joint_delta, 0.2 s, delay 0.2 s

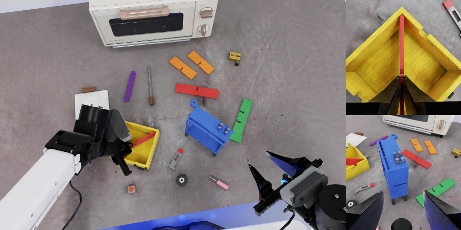R joints 26 28 30 -28 0 -1, 225 -196 189, 79 39 -47, 44 -90 0, 48. L joints -21 104 66 -34 20 44, 340 110 46, 16 -42 -89, -93 -37 1, 5. Camera 153 10 764, 34 -4 -94, -14 -99 0

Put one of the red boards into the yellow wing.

R500500500500500500499 L501510486519494502495
